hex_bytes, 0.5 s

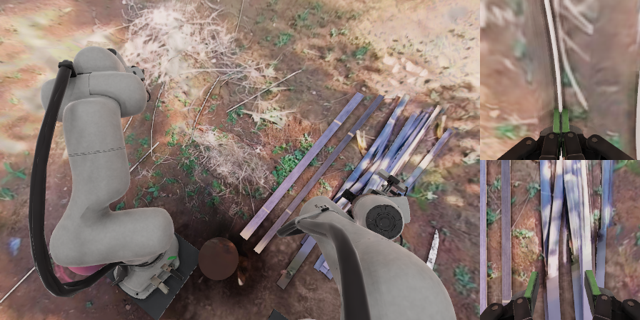R 384 837 209, 29 90 33, 76 0 -65, 57. L -492 1059 744, -6 100 8, 98 7 -21, 4. Camera 1087, 0 92 40, 100 0 0

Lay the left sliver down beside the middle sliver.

8008008008008008005F287E9674BD7CD7D682CFF5
